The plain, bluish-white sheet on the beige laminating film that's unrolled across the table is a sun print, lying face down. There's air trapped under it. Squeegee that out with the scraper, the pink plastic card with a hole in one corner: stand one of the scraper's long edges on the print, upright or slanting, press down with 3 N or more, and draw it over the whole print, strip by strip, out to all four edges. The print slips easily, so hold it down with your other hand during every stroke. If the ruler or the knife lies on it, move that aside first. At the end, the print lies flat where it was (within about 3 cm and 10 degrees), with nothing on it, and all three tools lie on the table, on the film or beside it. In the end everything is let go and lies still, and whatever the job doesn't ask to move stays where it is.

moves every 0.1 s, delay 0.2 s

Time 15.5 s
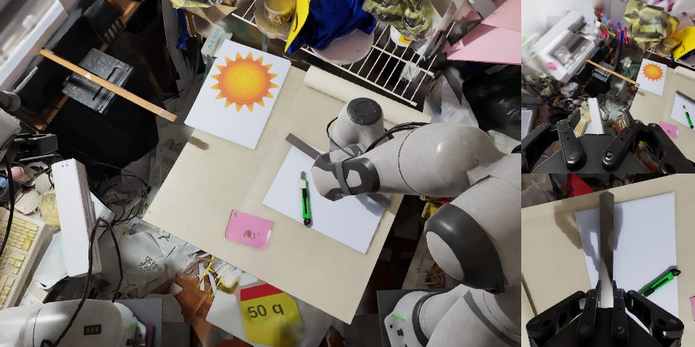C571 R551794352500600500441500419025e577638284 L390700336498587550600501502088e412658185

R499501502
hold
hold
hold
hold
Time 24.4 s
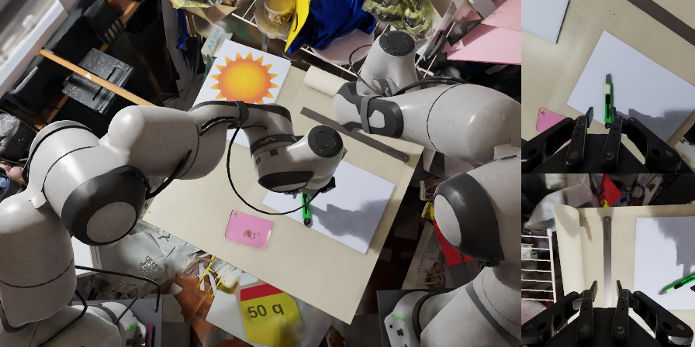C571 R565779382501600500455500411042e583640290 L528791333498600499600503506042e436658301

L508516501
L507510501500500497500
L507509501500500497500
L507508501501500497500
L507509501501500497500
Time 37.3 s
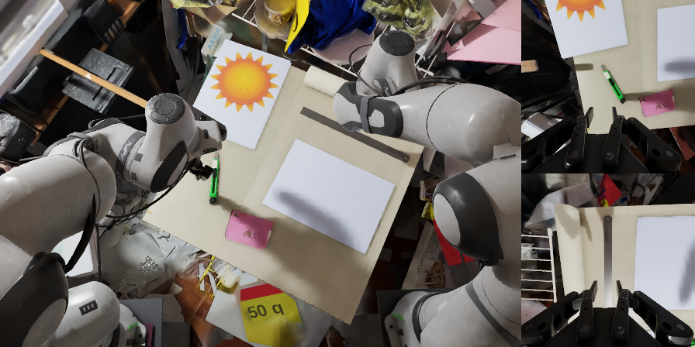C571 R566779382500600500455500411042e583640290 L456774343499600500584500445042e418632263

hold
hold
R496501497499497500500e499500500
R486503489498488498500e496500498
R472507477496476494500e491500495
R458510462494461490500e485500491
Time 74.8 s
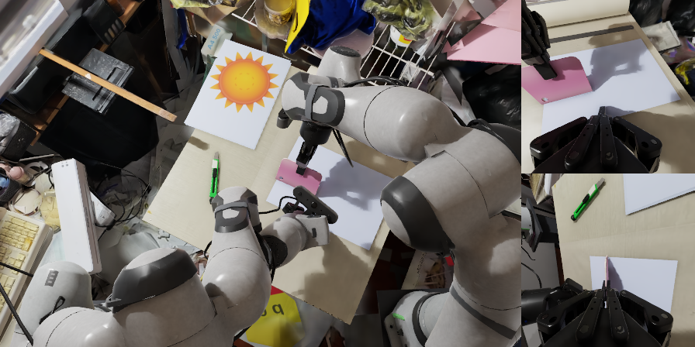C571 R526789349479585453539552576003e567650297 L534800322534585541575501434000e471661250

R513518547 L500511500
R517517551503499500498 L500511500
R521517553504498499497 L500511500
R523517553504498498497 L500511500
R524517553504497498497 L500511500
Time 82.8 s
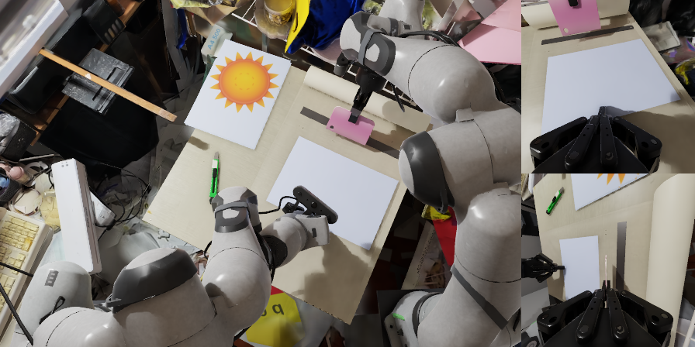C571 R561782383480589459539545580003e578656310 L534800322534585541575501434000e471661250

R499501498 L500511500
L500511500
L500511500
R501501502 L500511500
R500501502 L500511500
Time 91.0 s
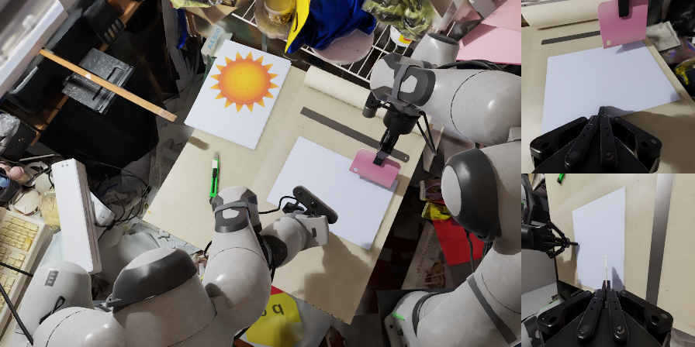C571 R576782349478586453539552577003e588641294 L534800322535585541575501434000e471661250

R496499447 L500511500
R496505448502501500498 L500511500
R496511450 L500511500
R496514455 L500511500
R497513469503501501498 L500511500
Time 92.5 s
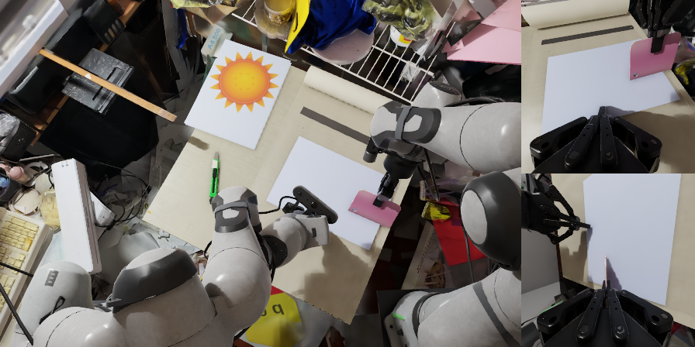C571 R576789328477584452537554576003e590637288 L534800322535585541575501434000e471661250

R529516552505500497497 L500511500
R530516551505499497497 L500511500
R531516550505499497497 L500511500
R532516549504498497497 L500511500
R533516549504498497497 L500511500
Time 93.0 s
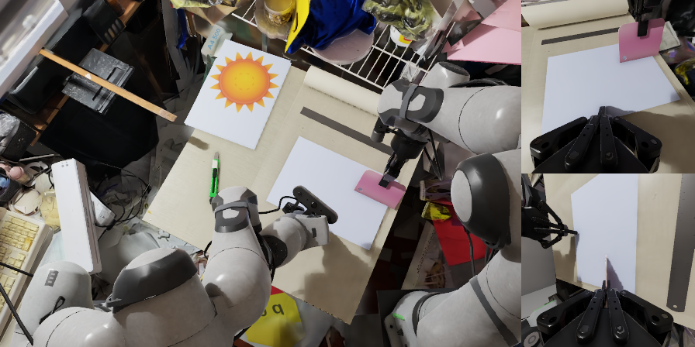C571 R582789343476586455540551576003e590641294 L534800322535585541575501434000e471661250

R533516549504497497497 L500511500
R533516548504497497497 L500511500
R530516543503497497497 L500511500
R527517538502497497497 L500511500
R521493527501497498497 L500511500
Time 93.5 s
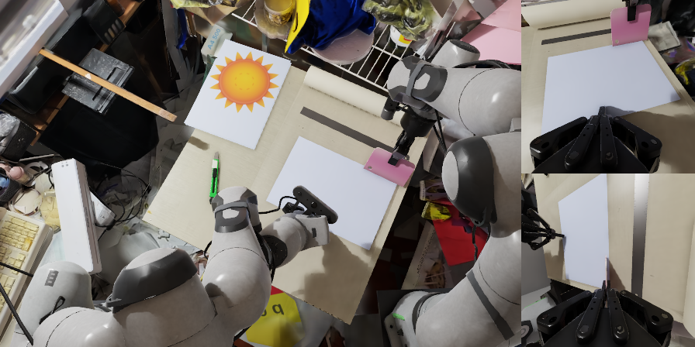C571 R589789358477588458541547578003e590645301 L534800322535585541575501434000e471661250

R516468519501498498497 L500511500
R511469510 L500511500
R505474504 L500511500
R502484499 L500511500
R501492496 L500511500
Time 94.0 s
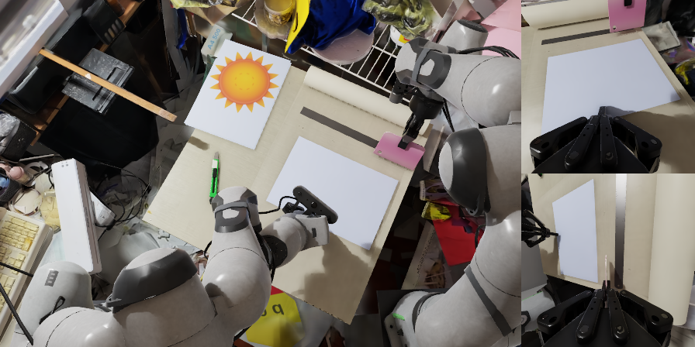C571 R595784367480589459540546580003e590647304 L534800322535585541575501434000e471661250

R501496495 L500511500
R500498496 L500511500
R500499496 L500511500
R499500497 L500511500
R499500498 L500511500
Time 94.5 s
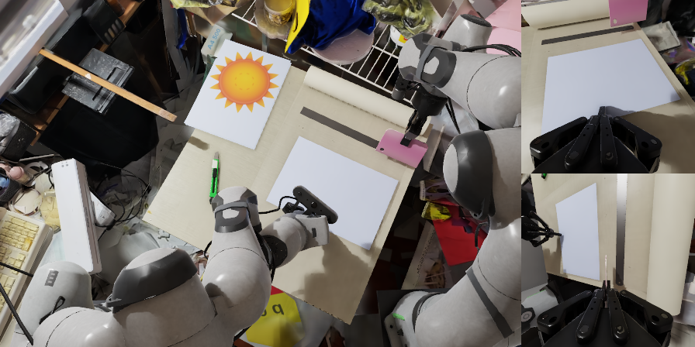C571 R595782366480589459540546579003e591646302 L534800322535585541575501434000e471661250

L500511500
L500511500
L500511500
L500511500
L500511500
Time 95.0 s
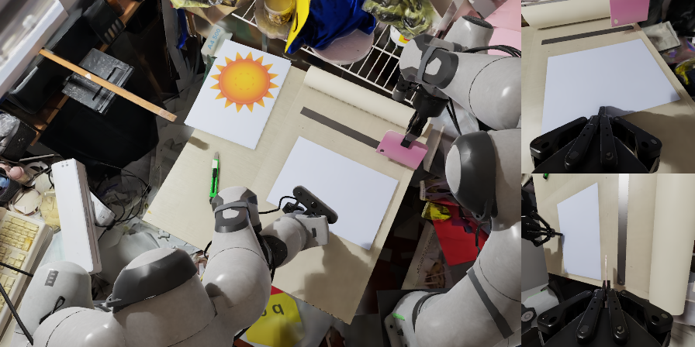C571 R595781365480589458540546579003e591645302 L534800322535585541575501434000e471661250

R501501501 L500511500
R501501502 L500511500
R501501502 L500511500
L500511500
L500500500
L500488500
L500474500
L500461500
L495452507494501506500
L492444513488503510500
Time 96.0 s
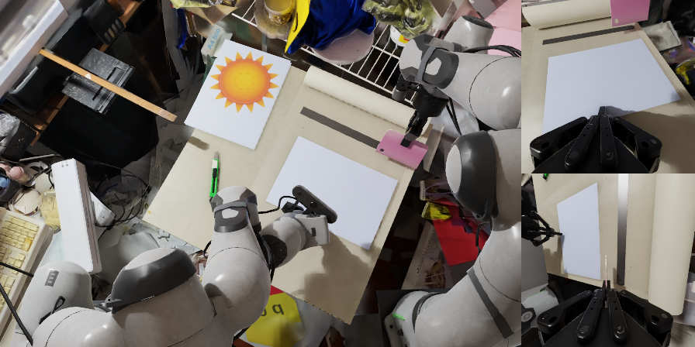C571 R595781366480589459540546579003e591645302 L533799323533585541576502435000e468658253

L493443526483505512500
L495439542481506512500e434457554
L502444541487505507500e453471531
L506454541486506509500
L511465537483507511500
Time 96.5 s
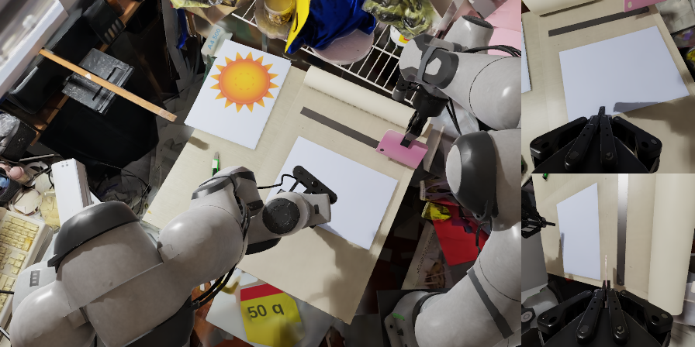C571 R595781366480589459540546579003e591645302 L524790331517595525575504434000e455648265

L517473529488506507500
L519475539488506508500
L518481546487506510500e526526517
L519483540490505507500e527525511
L525484544490505498500
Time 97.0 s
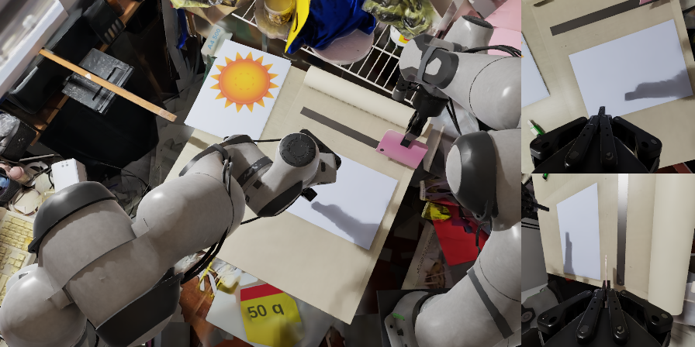C571 R595781366480589459540546579003e591645302 L521785338502600504571501430000e452648271

L529485542489505491500
R496494494506502496498 L529485542487505486500
R492486488511504491498 L527483547485504484500e510527531
R486480478516505488498 L526483549485504482500e511531533
R479473470519506487498 L528484549485505481500
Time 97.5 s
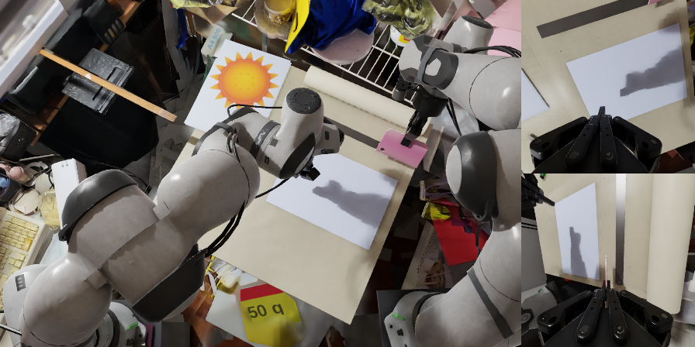C571 R596782367483591463543541580003e592643298 L525787348508599486569484430000e457656280

R476472463520507488498 L529488547486506481500
R477474458520507489498 L529491546486506482500
R478480455520508489498 L527496544485506481500e507556544
R479485455520508489498 L526499543485506481500e505564544
R477490455520508490498 L524504538486506481500
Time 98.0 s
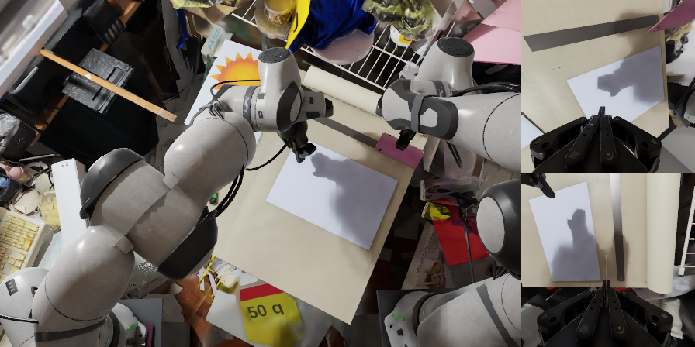C571 R590775359501599486554511583003e595634278 L528790359527589463562455436000e459669293

R476494456520508490498 L522509532487507482500
R477498458520508490498 L519502526492506486500
R481501460519508489498 L517492523497505490500e502539515
R485506463519508489498 L516481520501504493500e507523502
R488509467519508488498 L515475517504504496500
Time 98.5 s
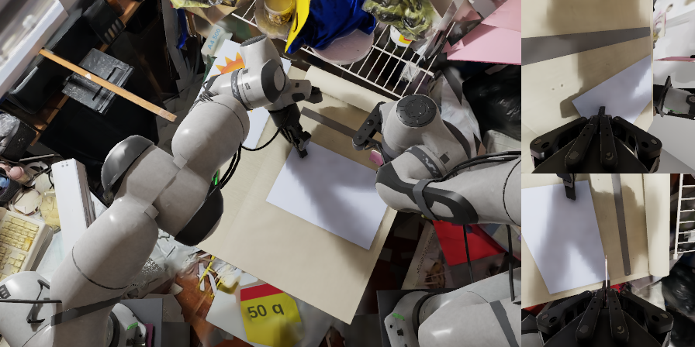C571 R581774346518598511560480577003e601630261 L530800364541574446551433446000e459687305

R494507477514507492498 L514476514506505498500
R496509483512506492498 L513476511505505498500
R498509488511506493498 L510478511504504498500e509504492
R499510490511506492498 L505484509503502499500e509505493
R502509492508505493498 L501493507
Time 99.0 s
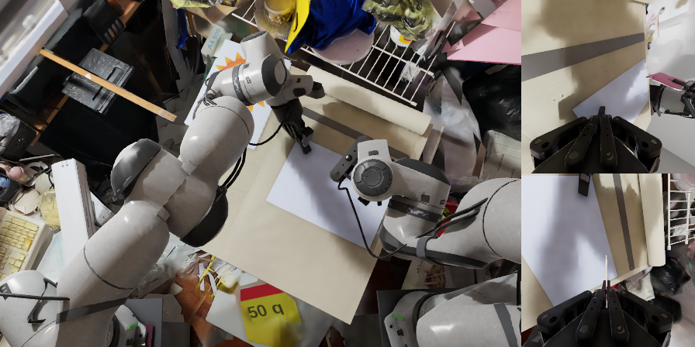C571 R575777337530592527562460568003e598629255 L533796367542574447548432444000e460692306

R503510495506505492498 L499501503
R505509498505505493498 L498504500
R505509500505504492498 L497503501
R503509502505504493498 L498500501
R501509503506503493498 L499497501
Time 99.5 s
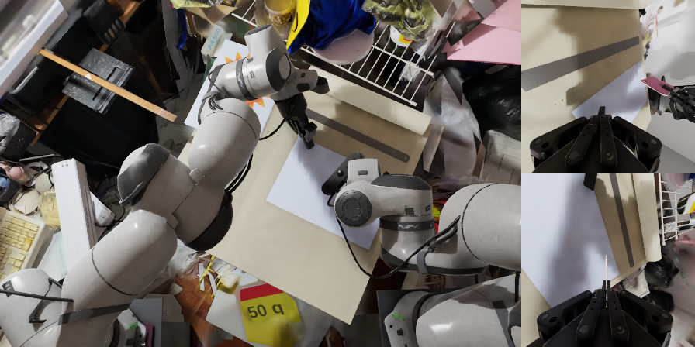C571 R574781332537586536562449559003e594630258 L534794369541575448547434441000e463694304

R500509503506503493498 L500496500e504501496
R500508503505503493498 L500496499e504501496
R500506504503502494498 L500498499
R500503505501501495498 L500501498
R501501506501501496498 L500502498
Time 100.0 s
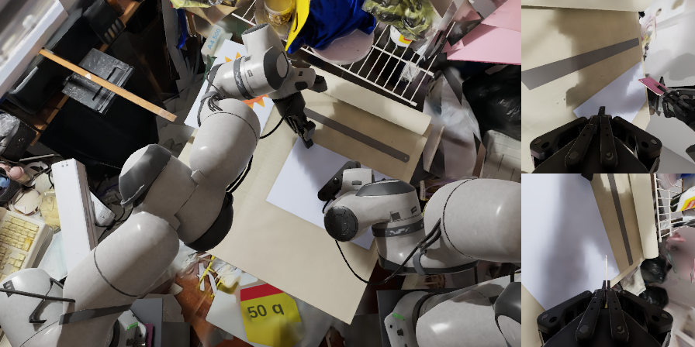C571 R574784331542582540561442554003e591630262 L534793369542574448546433442000e463694304

R502500506501501497498 L499502499
R502499505501501497498
R501500504
R501500502
hold
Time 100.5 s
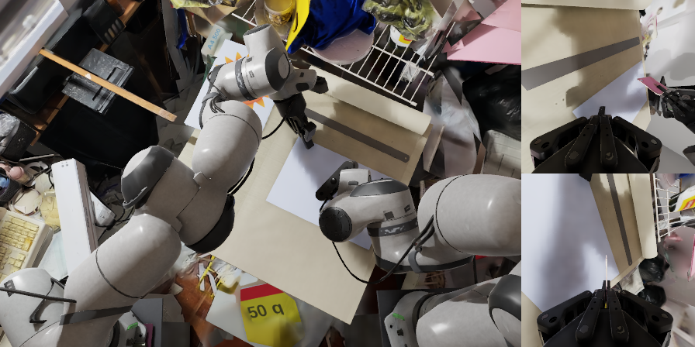C571 R574784333544580540560440553003e590631264 L534793369541575448547433442000e464694303

hold
hold
hold
hold
hold
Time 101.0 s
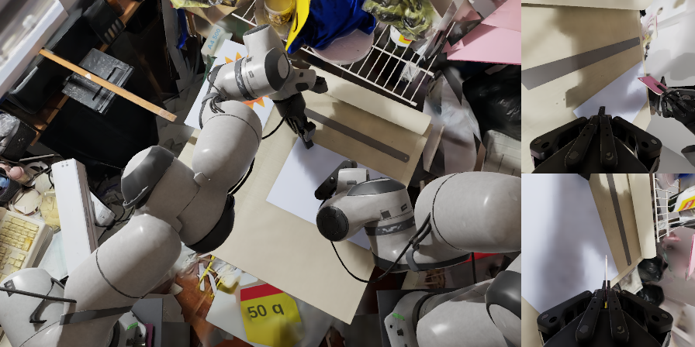C571 R574784333545580540560440553003e589631265 L534794369541575448547433442000e464695303

hold
L499505499
L499511498
L499515499
L500517500
L502518501
L503517502
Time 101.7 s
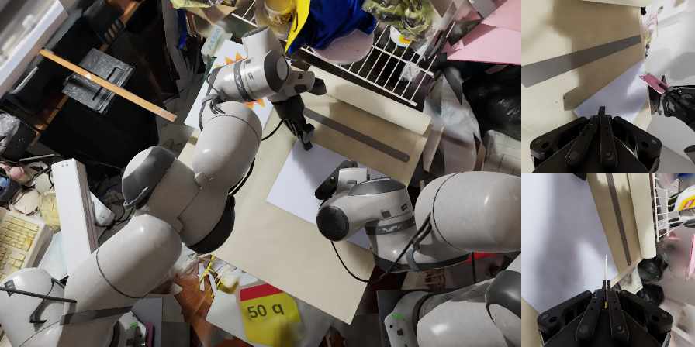C571 R574784333545580540560440553003e589631265 L533796368541574447547433442000e464695303

L503516503
L504515504
L505515505
L506515506
L506513507
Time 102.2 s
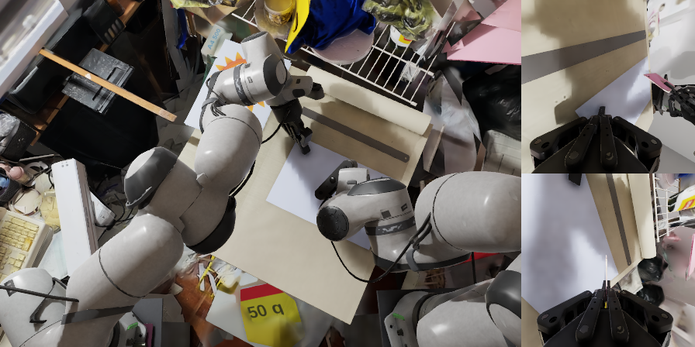C571 R574784333545580540560440553003e589631265 L532799367541574446547432443000e464697303

L506512507
L506512507
L506512507
L506512507
L506512507
L506512507
L504512507
L503512506
L502512506
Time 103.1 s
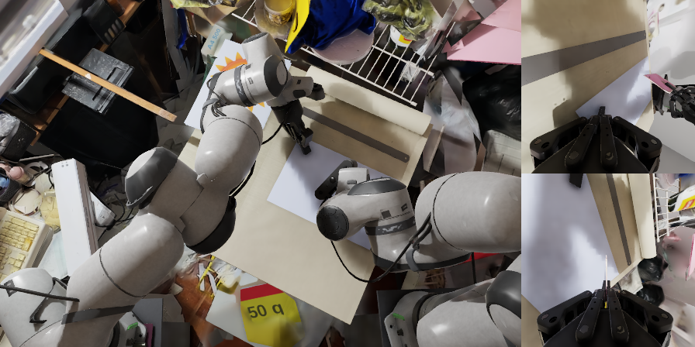C571 R574784333545580540560440553003e589631265 L533800367541574446546432442000e464697304

L502512506
L502512506
L502512506
L502512506
L502512506
L502512506
L502512505
L502512505
R502507501 L502512505
R503513502 L502512505
R502517501 L502512505
R501520500 L502512505
R499521498 L502512505
R497521498 L502512505
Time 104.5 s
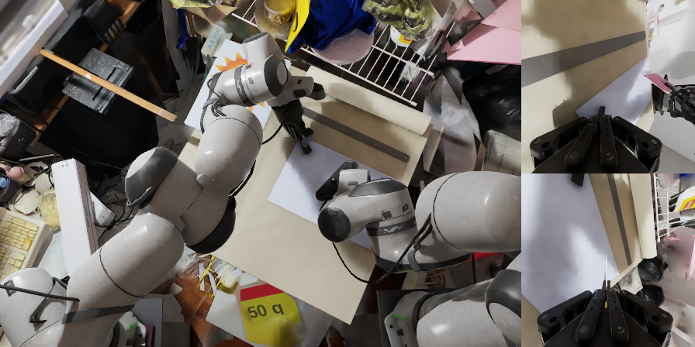C571 R575786332545580540559440554003e589631266 L533800367541574446546432442000e464698304

R494521496 L502512505
R491520494 L502512505
R486519489 L502512505
R483519483 L502512505
R478517472 L502512505
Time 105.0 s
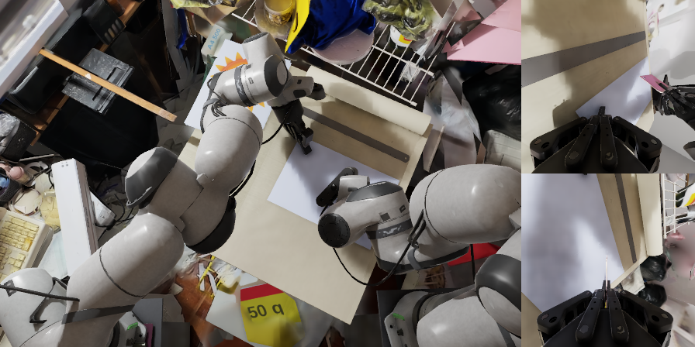C571 R575789329545580540560440553003e587632270 L533800367541574446546432442000e464698304

R475516461 L501512505
R472516451 L501512505
R472516445 L502512505
R474515442 L501512505
R476515440498502501497 L501512505
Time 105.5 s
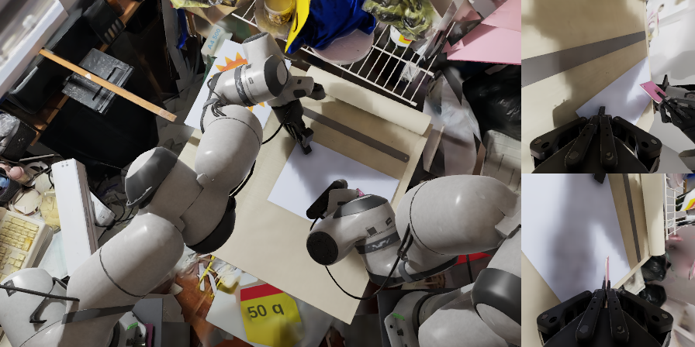C571 R567790321545579542558438553003e584632268 L533800367541574446546432442000e464698304

R477515439497503501497 L501512505
R477515438497503501497 L501512505
R477515438497503502497 L501512505
R477515439498503502497 L501512505
R477515439498503502497 L501512505
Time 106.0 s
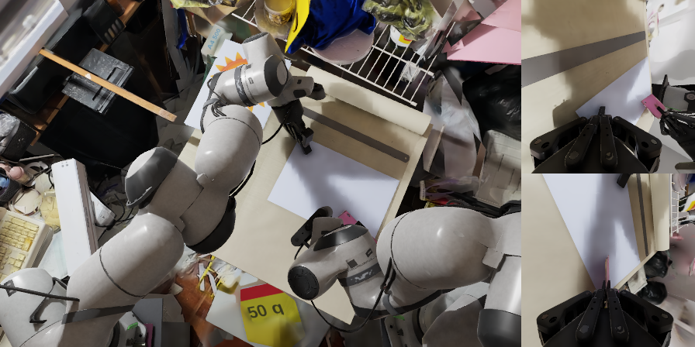C571 R558790305545578543558438553003e581632263 L533800367541574446546432442000e464698304

R476515439497503501497 L501512505
R478515445497503501497 L501512505
R481515452497503500497 L501512505
R486491465498503500497 L501512505
R490467473498503500497 L501512505
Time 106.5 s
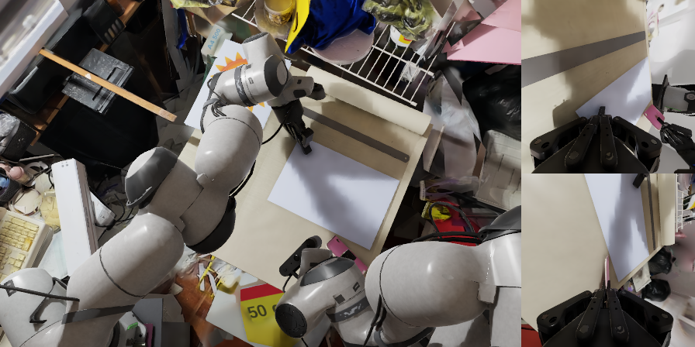C571 R552790289544579543558439554003e580632257 L533800367541574446546432442000e464698304

R493468483 L501512505
R495471496 L501512505
R500481503504498499498 L501512505
R505490503503499498498 L501512505
R506495501502500497498 L501512505
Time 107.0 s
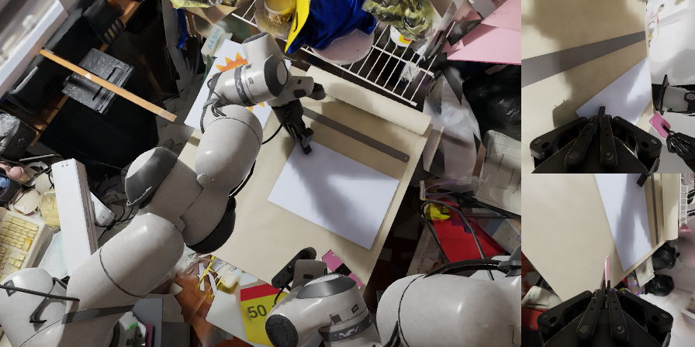C571 R548784282543582538561442554003e586631249 L533800367541574446546432442000e464698304

R505496500502500497498 L501512505
R503497499 L501512505
R501497499 L501512505
R499498499 L501512505
R498498500 L501512505
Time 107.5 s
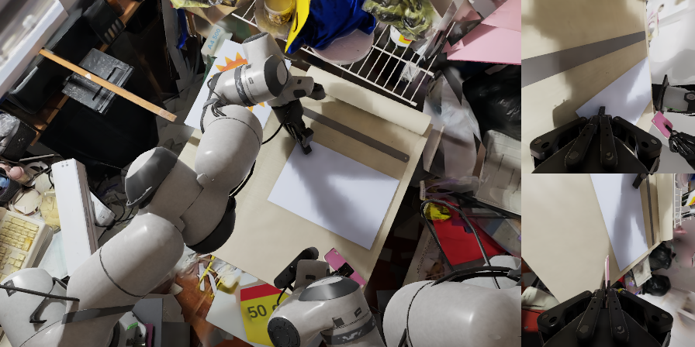C571 R550783282545580540560440554003e588630248 L533800367541574446546432442000e464698304

R497499500 L501512505
R497499500 L501512505
R498500500 L501512505
L501512505
L501512505
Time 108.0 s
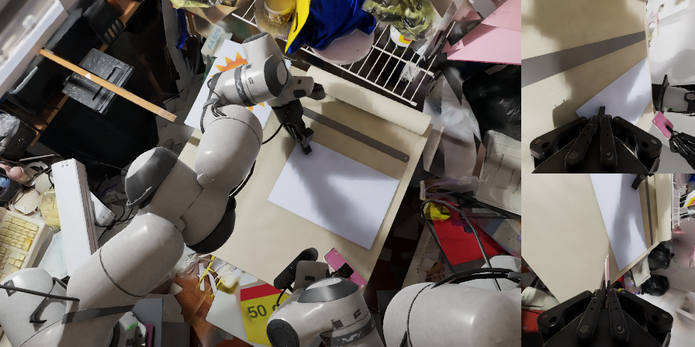C571 R549782282545580540559440553003e588630247 L533800367541574446546432442000e464698304

L501512505
L501512505
R503500515500499500498 L501512505
R505500529500497500498 L501512505
R508499544500495500498 L501512505
R508500540499495500498 L501512505
R509502542498494500498 L501512505
R509503543497493501498 L501512505
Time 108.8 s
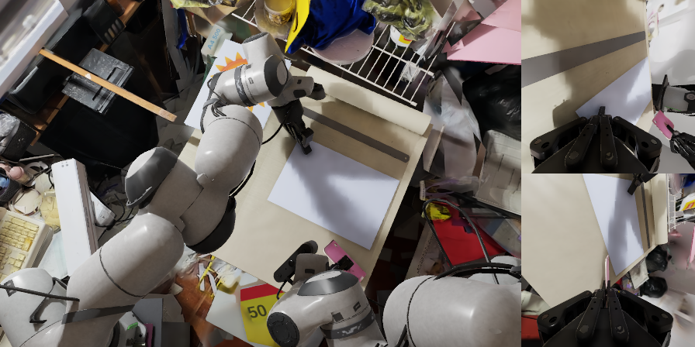C571 R550781290545578542558438553003e588630249 L533800367541574446546432442000e464698304

R509504548497492502498 L501512505
R508505538497493502498 L501512505
R509505538497493502498 L501512505
R509506539497492502498 L501512505
R510507544497491502498 L501512505
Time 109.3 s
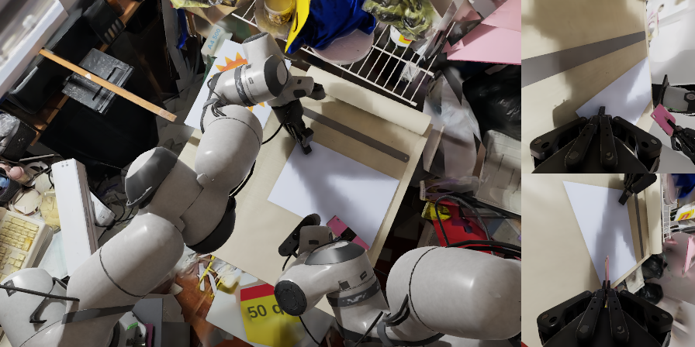C571 R552780304544578545555437555003e588630252 L533800367541574446546432442000e464698304

R509508534496493501498 L501512505
R509510534495494501498 L501512505
R507512536495493501498 L501512505
R506514542495492501498 L501512505
R505515533494493501498 L501512505
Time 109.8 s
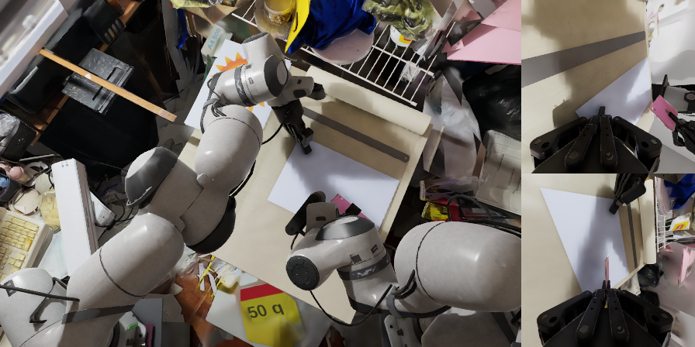C571 R556779320540577549551436558003e588630256 L533800367541574446546432442000e464698304

R505521533494493501498 L501512505
R504527534494493501498 L501512505
R505531537494492501498 L501512505
R503533525494495502498 L501512505
R500533511494497503498 L501512505
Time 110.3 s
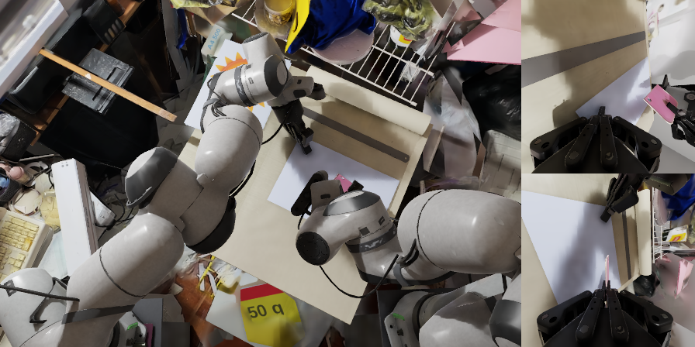C571 R558781334537576553546436561003e586631264 L533800367541574446546432442000e464698304

R496531498495498503498 L501512505
R494528492495498503498 L501512505
R493526488495498503498 L501512505
R491525485496498503498 L501512505
R487524478496498502498 L501512505
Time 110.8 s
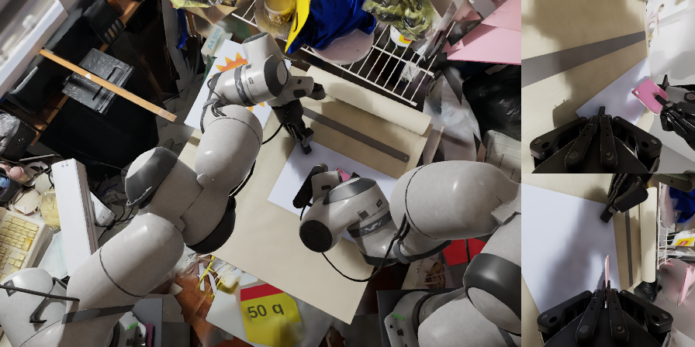C571 R559787338537577551545437563003e583633273 L533800367541574446546432442000e464698304

R484523472496498502498 L501512505
R481518465497498502498 L501512505
R481514460497499501498 L501512505
R479514453496500501497 L501512505
R481514449496500501497 L501512505
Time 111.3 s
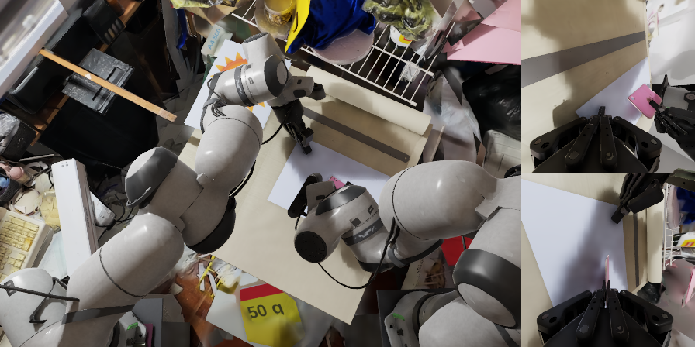C571 R554790332535578552545437564003e580634274 L533800367541574446546432442000e464698304

R483514447496500501497 L501512505
R485514447496500501497 L501512505
R486514447495500501497 L501512505
R487514446495501501497 L501512505
R487514446495501501497 L501512505
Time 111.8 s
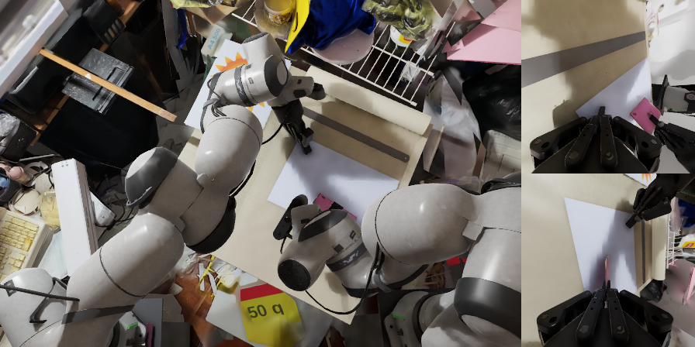C571 R546790319535577553544437563003e577634271 L533800367541574446546432442000e464698304

R487514447495501501497 L501512505
R486514447495500501497 L501512505
R485514448495501501497 L501512505
R486514453495501501497 L501512505
R487514459495501500497 L501512505
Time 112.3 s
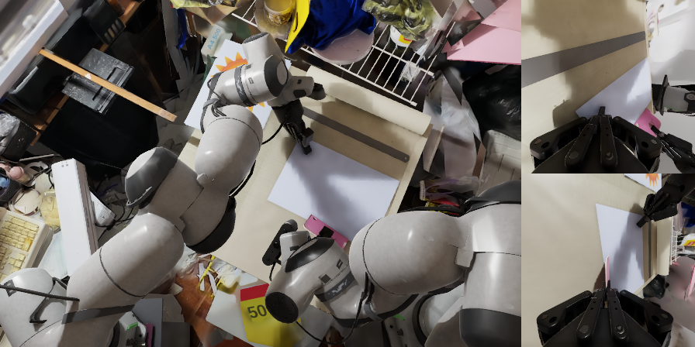C571 R539790303534578553545437564003e574634266 L533800367541574446546432442000e464698304

R492490472496501499498 L501512505
R496467480496501499497 L501512505
R498467489 L501512505
R499471499 L501512505
R503483502501496501498 L501512505
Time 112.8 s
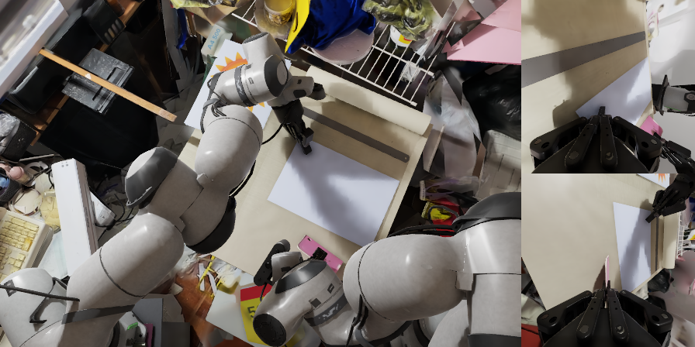C571 R535788292536580548547440565003e574634262 L534800367541574446546432442000e464698304

R508494501 L501512505
R509500500 L501512505
R507502499 L501512505
R504501499 L501512505
L501512505
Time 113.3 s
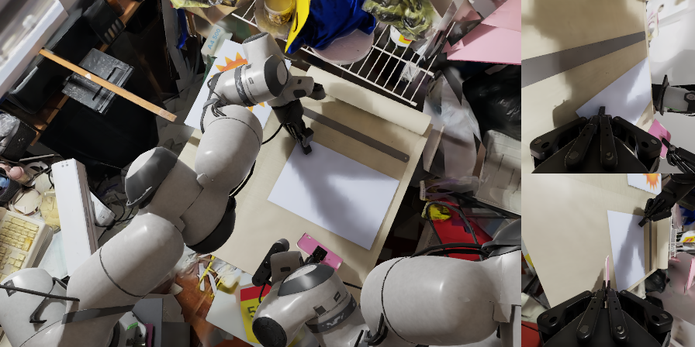C571 R535782292535579550546439565003e581631255 L534800367541574446546432442000e464698304

L501512505
R498501499 L501512505
L501512505
L501512505
L501512505
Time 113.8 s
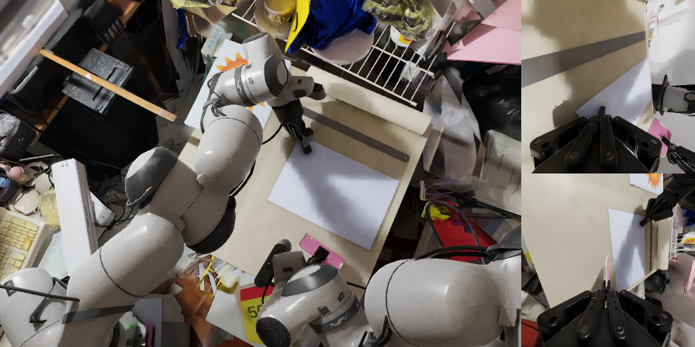C571 R536782292534580550545440566003e582631254 L534800367541574446546432442000e464698304

L501512505
L501512505
R502500516 L501512505
R504499530500499500498 L501512505
R505499543500497500498 L501512505
R506499551500496500498 L501512505
R507500553500496500498 L501512505
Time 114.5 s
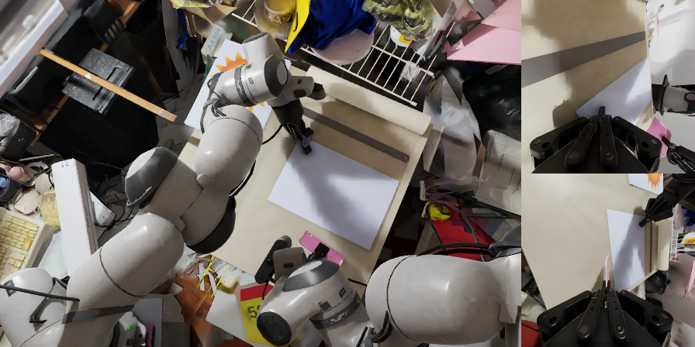C571 R536782295534580550545440566003e582631255 L534800367541574446546432442000e464698304

R507500552500496500498 L501512505
R507501551500496500498 L501512505
R506502551500495499498 L501512505
R504503551500495499498 L501512505
R503505552500496499498 L501512505
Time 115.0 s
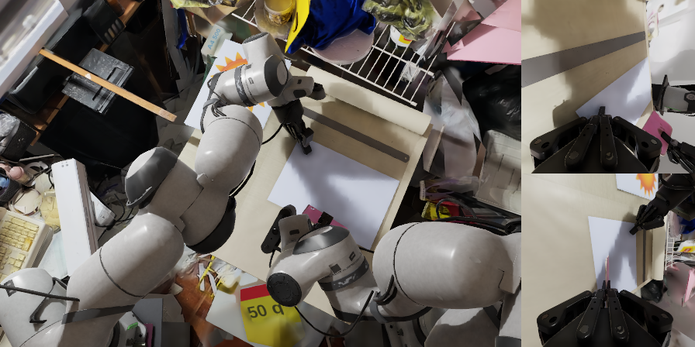C571 R539781315531580551542440568003e583631259 L534800367541574446546432442000e464698304

R502508553499496500498 L501512505
R502511553499496500498 L501512505
R502519552499496499498 L501512505
R503525551499496499498 L501512505
R501529546498496499498 L501512505
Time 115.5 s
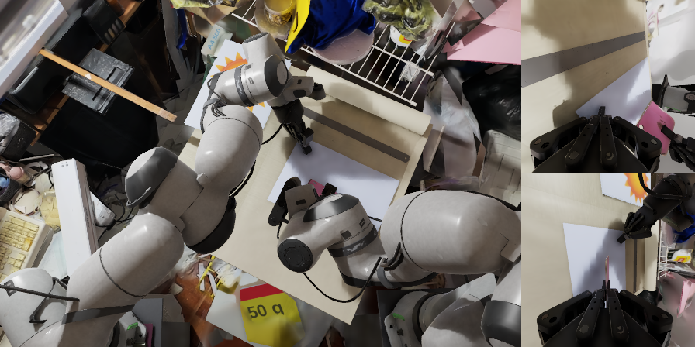C571 R542780333528579554539439569003e583632266 L534800367541574446546432442000e464698304

R499530532 L501512505
R496528519 L501512505
R493526508 L501512505
R492524502 L501512505
R491522498 L501512505
